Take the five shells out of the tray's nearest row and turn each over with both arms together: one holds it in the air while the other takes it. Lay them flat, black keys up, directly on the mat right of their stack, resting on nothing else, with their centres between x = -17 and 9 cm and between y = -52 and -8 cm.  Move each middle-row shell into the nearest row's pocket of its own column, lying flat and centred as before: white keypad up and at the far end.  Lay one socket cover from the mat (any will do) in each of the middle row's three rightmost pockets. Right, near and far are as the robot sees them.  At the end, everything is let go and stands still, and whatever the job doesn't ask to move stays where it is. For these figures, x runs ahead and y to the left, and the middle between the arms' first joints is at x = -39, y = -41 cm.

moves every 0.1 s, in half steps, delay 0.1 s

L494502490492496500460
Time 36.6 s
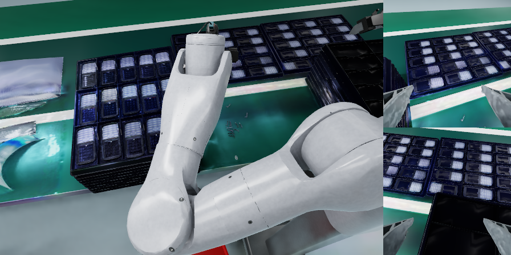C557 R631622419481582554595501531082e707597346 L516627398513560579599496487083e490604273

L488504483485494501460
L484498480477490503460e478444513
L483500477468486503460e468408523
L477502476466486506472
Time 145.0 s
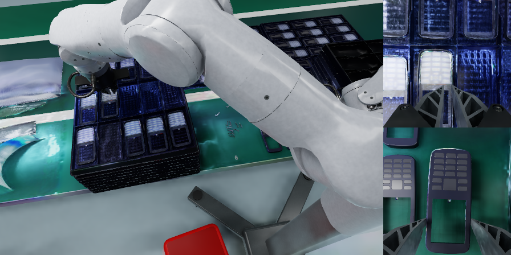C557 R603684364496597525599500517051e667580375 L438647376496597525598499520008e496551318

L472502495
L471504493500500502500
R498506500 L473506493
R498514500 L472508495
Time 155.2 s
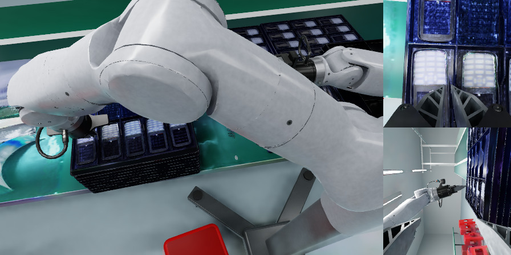C557 R539622368402500482500600500065e677624355 L431649339494597525597500523008e494543298

L502518500
L500510500
L498506500
L498504500500500500492
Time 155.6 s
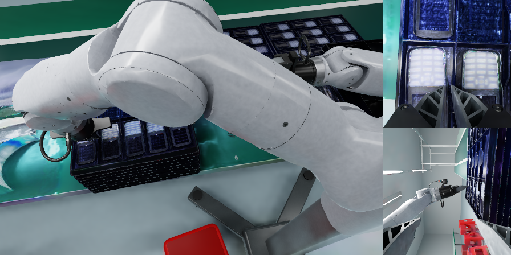C557 R539622368402500482500600500065e677624355 L431652339494597525597500522008e493545298

L500504500500500500492
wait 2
L500498500
L500492500
L500482500
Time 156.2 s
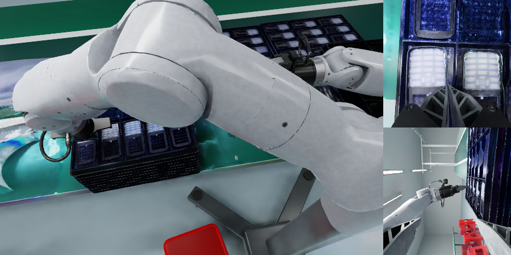C557 R539622368402500482500600500065e677624355 L431652339494597525597500523001e493545298

L500472500
L500474500
L500478500
L502486500
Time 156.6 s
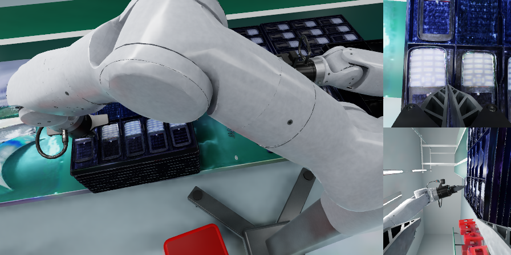C557 R539622368402500482500600500065e677624355 L431648339494597525597500522001e494543298

L501494502
hold
hold
L513492505
L525488508
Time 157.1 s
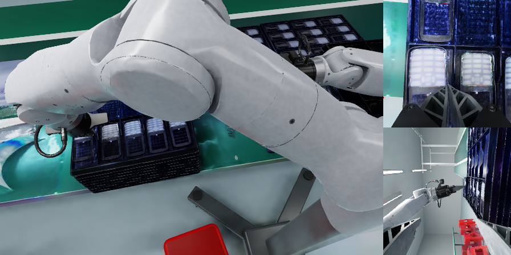C557 R539622368402500482500600500065e677624355 L432647339494597525597500522001e495541298

L544478515501500494499
L559474520505502487499
L564470524508504477499
L563472521509504471499
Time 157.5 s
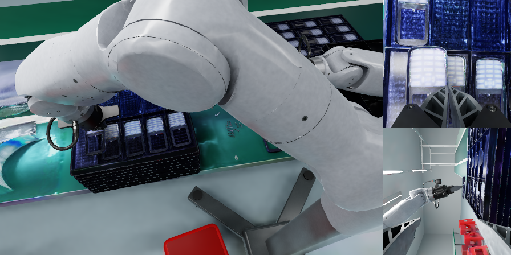C557 R539622368402500482500600500065e677624355 L444643342505596528597489521001e498537297

L558472522511506470499
L558472522510506467500
L558476522510504467500
L558476522510502467500
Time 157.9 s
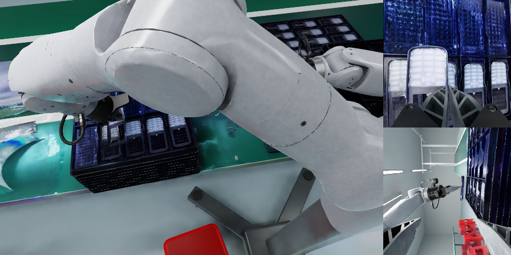C557 R539622368402500482500600500065e677624355 L456637346526591533593467516001e497538296

L561478521508502467499
L560478523508502467500
L563480521508500467500
L563480521508498467500
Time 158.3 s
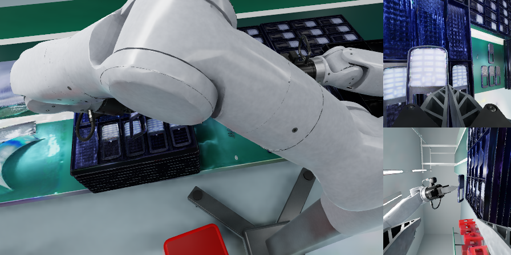C557 R539622368402500482500600500065e677624355 L469633351548579538582444512001e495541296

L567480522507498465500
L567482522507498465500
L567484522507496465500e484526472
L567484522507494465500e482528463
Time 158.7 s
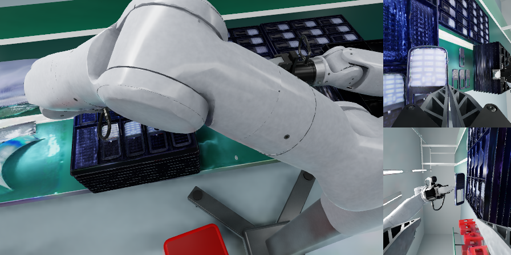C557 R539622368402500482500600500065e677624355 L483629355565563542565425511001e493544294

L570478525511492464500
L568478525511490464500
L567482520509490463500
L567482520508490465500e489526469
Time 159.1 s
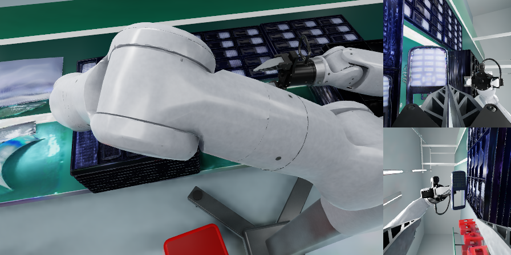C557 R539622368402500482500600500065e677624355 L498624361577538551540409508001e491549288

L567482520508490465500e490528467
L569478523511488464500
L569482521510488465500
L570482519510488465500
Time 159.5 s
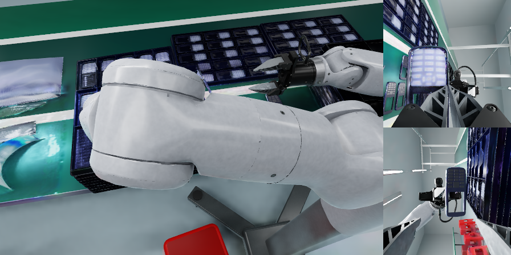C557 R539622368402500482500600500065e677624355 L510621365579518559518402505001e489553284

L568482518509490473500
L566486518505494481500e494520482
L540490512503498488500e496516485
L534488512503498495500
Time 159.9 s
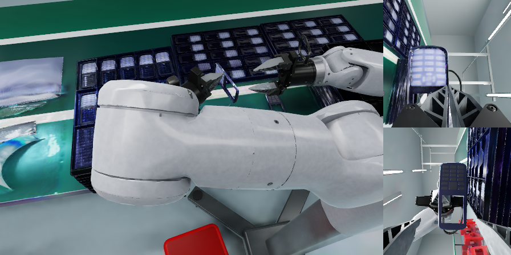C557 R539622368402500482500600500065e677624355 L523618369576502565501400501001e488556282

L536490515
L529490507
L523492508
L524494510
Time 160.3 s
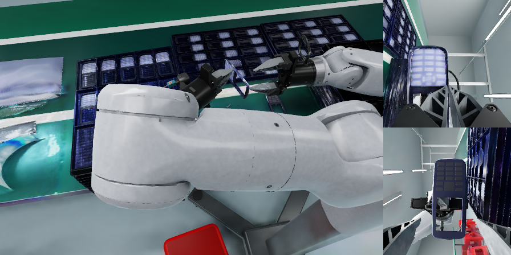C557 R539622368402500482500600500065e677624355 L529617371576500565500400500001e488557281

L517494506
L513496507
L514498510
L513496505
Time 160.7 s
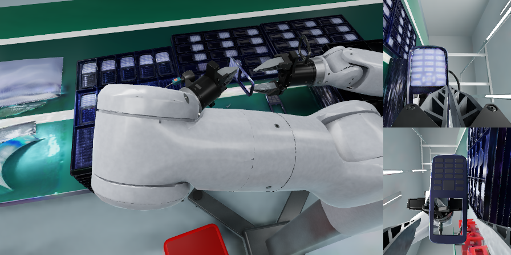C557 R539622368402500482500600500065e677624355 L532616372576501565500400500001e488557281

L509498504
L511498505
L511498505
L511498505
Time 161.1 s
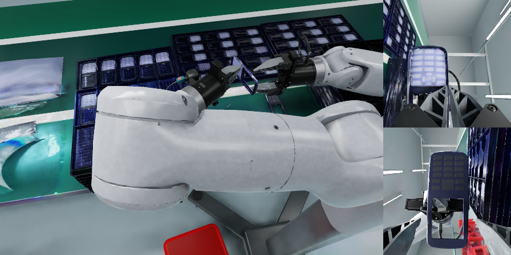C557 R539622368402500482500600500065e677624355 L534616373576500565500400500001e488557281

L511498507
L509498504
L505498503
hold
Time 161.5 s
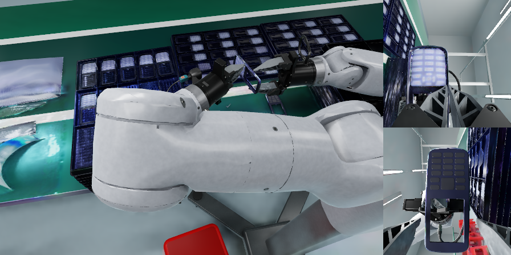C557 R539622368402500482500600500065e677624355 L536616374576500565500400500001e487558281

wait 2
R501500502
hold
R501500502500500500471
R502500500500500500471
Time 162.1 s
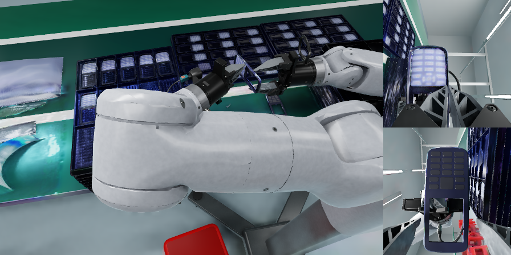C557 R539622368402500482500600500053e677623355 L536616374576500565500400500001e487558281

R502500500500500500483
R501502502500500500486
R500502502500500500486
R500502502500500500486
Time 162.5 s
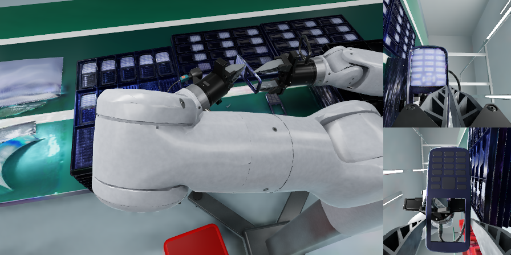C557 R540621368402499481499600500051e677623355 L536616374576500565500400500001e487558281

L498500500500500498514
L498500500500500498508
L490504500
L482506498
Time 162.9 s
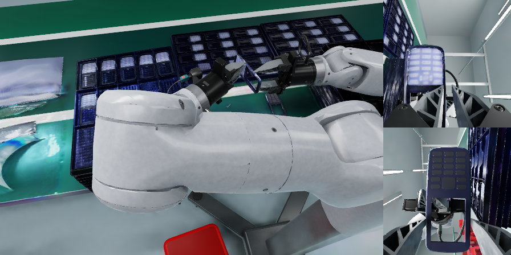C557 R540622369402500482500600500051e677623355 L536616374576499565499400500009e487558281

L461510499499500504500
L447516498
L436520499495496513500
L432522500491492520500
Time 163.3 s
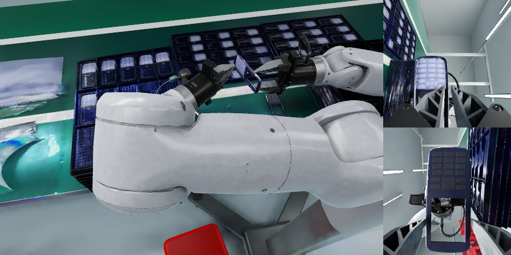C557 R540622369402500482500600500051e677623355 L528617374576502565502400500008e487558281

L431520498489492528500
L429522497486490532500
L429520497486490534500
L429518497486492534500
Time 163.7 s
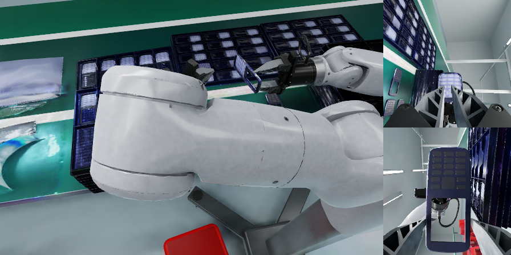C557 R540622369402500482500600500051e677623355 L514621374569521569521403509008e490551282

L428516499484494531500
L429518497484494531500
L429518497484496531500
L429516497482498531500
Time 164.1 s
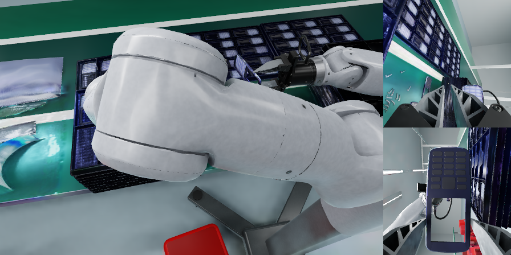C557 R540622369402500482500600500051e677623355 L500625374559544568542411521008e493544284

L429516497482500531500
L431518498484500531500
L431518498484502531500
L431518496482506531500
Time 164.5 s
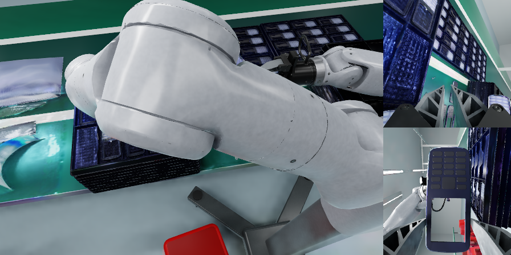C557 R540622369402500482500600500051e677623355 L485629373547563562560426531008e495541287

L429516497482506531500
L429516497482508531500
L429516497482510531500
L428518499482510531500e506500551
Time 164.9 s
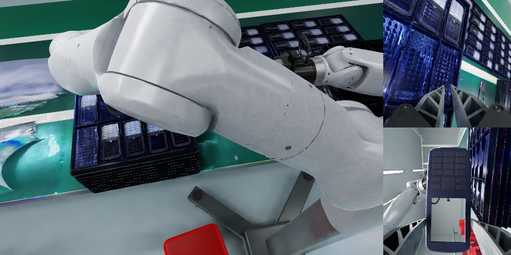C557 R540622369402500482500600500051e677623355 L469632372533581549578448535008e496540295

L429518497484512531500e507500555
L429518495484514531500
L429518495484516531500
L429516497484516531500
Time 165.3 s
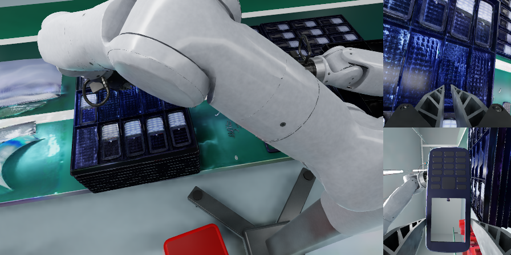C557 R540622369402500482500600500051e677623355 L455636372517591537590470531008e496542304

L431518498486516532500
L431518498488518532500
L433518496490516526500
L435518497491512520500
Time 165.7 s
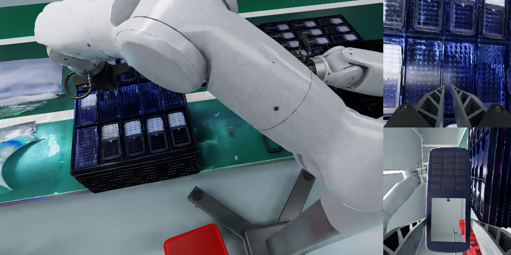C557 R540622369402500482500600500051e677623355 L443639371503596529597491522008e497544310

L460514496495506511500
L468514496497502505500
L462514497
L470512495
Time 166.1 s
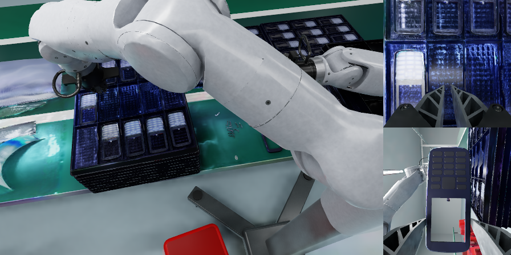C557 R540622369402500482500600500051e677623355 L434641372497596526598498517008e495550315

L475512494
L476512496
L481510495
L485510494
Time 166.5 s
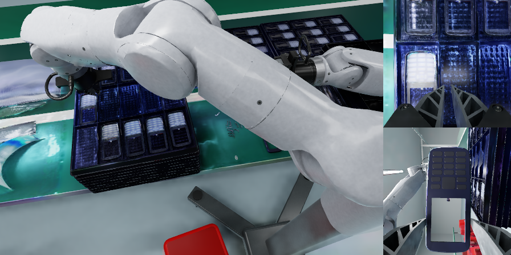C557 R540622369402500482500600500051e677623355 L429643371497597526598499517008e494556317

L484508496
L487508495
L488508497
L490508498
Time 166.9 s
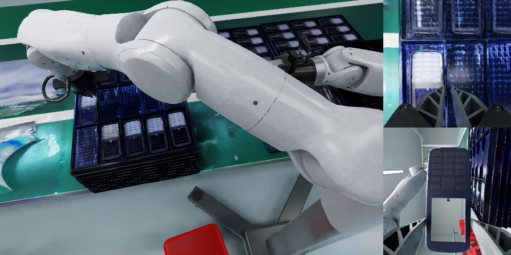C557 R540622369402500482500600500051e677623355 L427644371497597526598499517008e493559318

L490508498
L492510498
L492512498
L495510497
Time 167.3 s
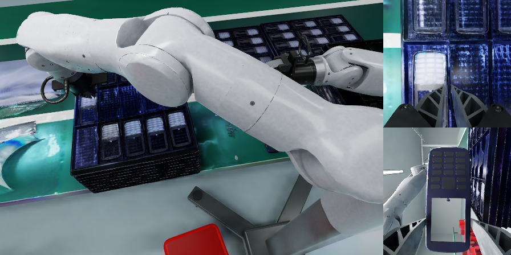C557 R540622369402500482500600500051e677623355 L426646371497597526598499517008e493562319

L497506497
L497502497
hold
hold
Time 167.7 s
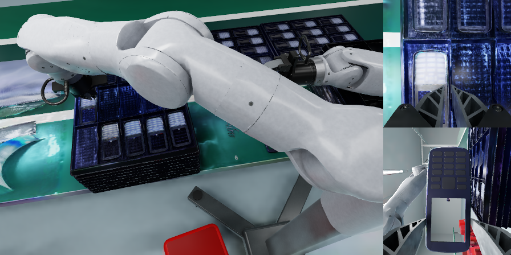C557 R540622369402500482500600500051e677623355 L425647371497597526598499517008e492563319

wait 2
R499508498501500496490e501496502
R492530490504498484490e497488514
R485560484508498469490e491474527
R487588485514496458490e485460537
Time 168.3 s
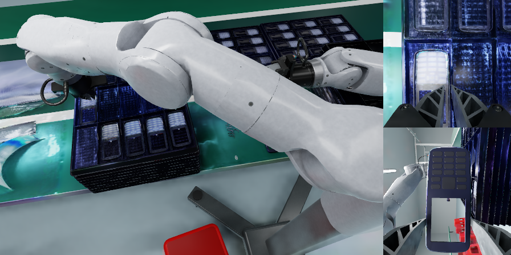C557 R538627367402508481508600502051e677621357 L425647371496597526598499517008e492563319

R501614486519494447490e481446545
R524634502524498436490e480434551
R554644523528500427490e478422550
R588642546531504421490e479416546
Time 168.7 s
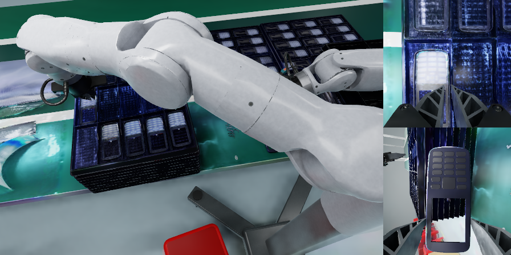C557 R542654365416551483549586515051e673611365 L425647371496597526598499517008e492563319

R622628573535508422490e480410540
R649604591535512422490e484408533
R662572605534516426490e486412525
R659540606532518436490e488420518
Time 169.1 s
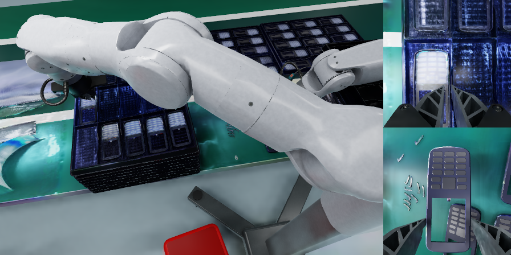C557 R569681379458591505589540524051e669594373 L425647371496597526598499517008e492563319

R646514595530518445490e491430510
R616498575522514460490e495446505
R567492545514508477490e498466501
R528494521506504491490e498486501
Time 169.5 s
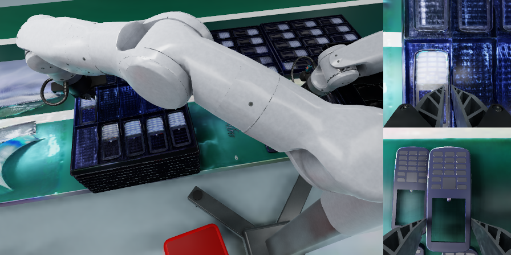C557 R596685395493597524598503517051e668582375 L425647371496597526598499517008e492563319

R505496505
R501498502
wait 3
L492500498499500504500
L484500498499498506500
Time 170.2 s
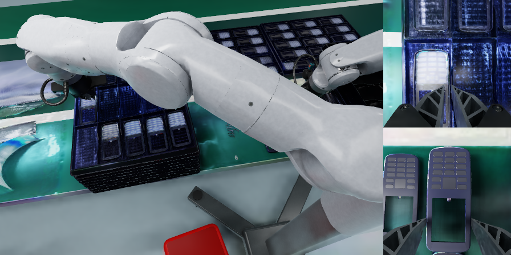C557 R598684397495597525599500516051e668580375 L425647371496597526598499518008e492563319

L476500496498498510500
L472500495499498514500
L475502494499498514500
L480502497498498510500
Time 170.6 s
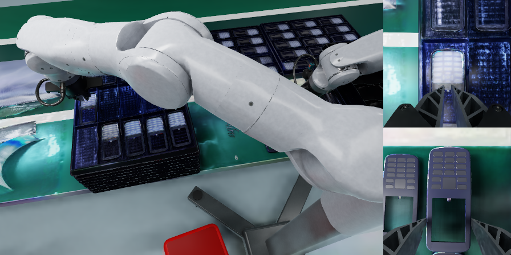C557 R598684397495597525599500516051e668580375 L419647369487596524598508519008e492563319

R500506502 L480504497498498510500
R500512502 L476508496497498512500
R500520498 L486516499
R499522496 L490520500
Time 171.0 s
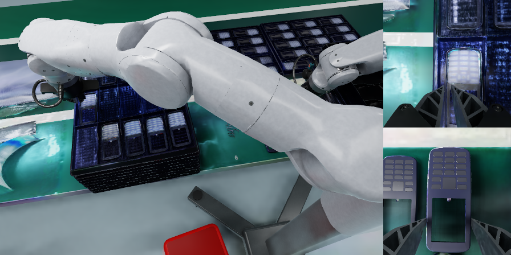C557 R598685398495597526599500516051e667581375 L415649369480595522597515520008e492564319

R499520498 L494518501
R499516498 L498518500
R499512498 L500512500
R499508498 L500508500
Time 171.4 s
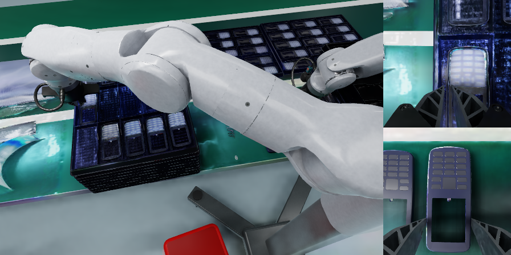C557 R598689398496597525599500516051e666583375 L414652368480596522597515520008e492567320

R499504498500500500516 L500504500500500500492
R499502498500500500516 L500502500500500500492
R499502498500500500511
hold
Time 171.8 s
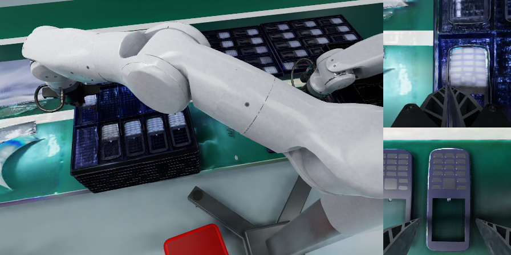C557 R598689398496597525599500516065e666583375 L414653369480595522597516520002e492568320

R499494498 L500498500
R500484500 L500492500
R500466502 L500480500
R497450503 L500472500
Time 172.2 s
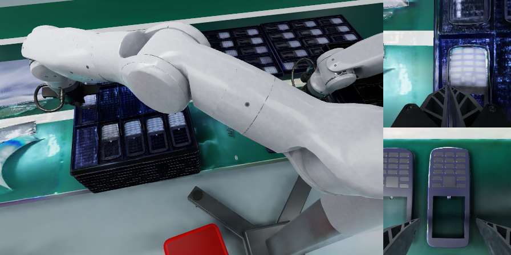C557 R598686397496597525599500516065e667582375 L414651368480595522597516520002e492567320

R497452503 L501476502
R497460503 L501480502
R500478502 L501488502
R497490503 L501494502
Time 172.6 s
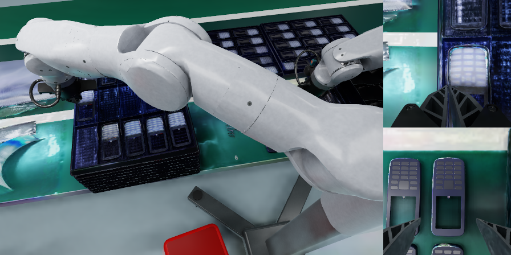C557 R598680397496597525599500516065e669578375 L413648368480595522597515520002e492565320

hold
hold
hold
hold
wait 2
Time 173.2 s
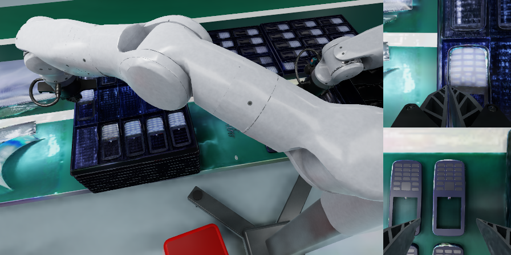C557 R598679397496597525599500516065e669578374 L414647368480595522597515520002e492564319

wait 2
L503500488
L506500477
L511500455
L513500439
L516500434
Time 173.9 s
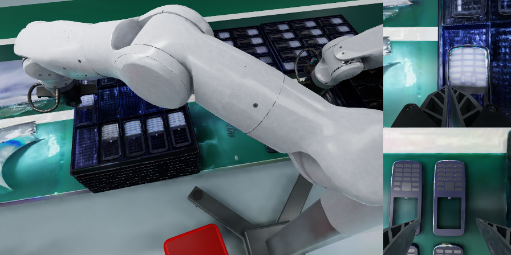C557 R598679397496597525599500516065e669578374 L415647362479595521597516519002e492558315

L516498434
L515498436
L513500439
L511502445
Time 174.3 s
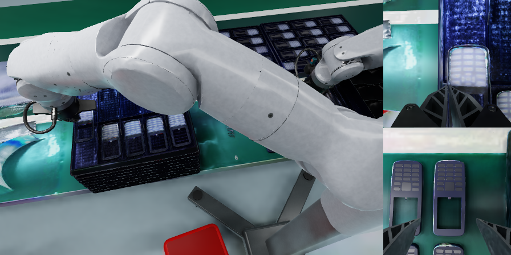C557 R598679397496597525599500516065e669578374 L418647347480595522597516520002e493548305

L510502449
L510504457
L509506463
L507512473
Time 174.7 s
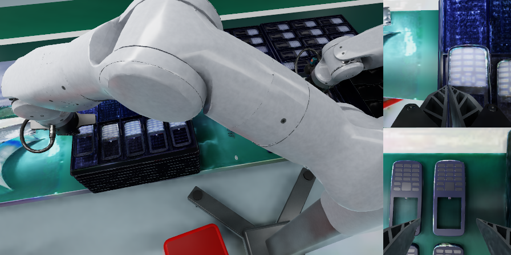C557 R598679397496597525599500516065e669578374 L420647337480596522597515520002e493545300

L503518480
L502520490
L503522497
L502518500
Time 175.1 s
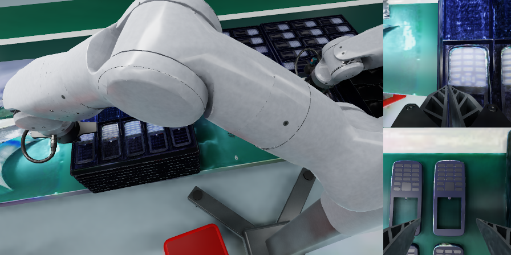C557 R598679397496597525599500516065e669578374 L420650335480595522597516520002e493545298

L502514500
L500508500500500500514
L500504500502500500508
hold
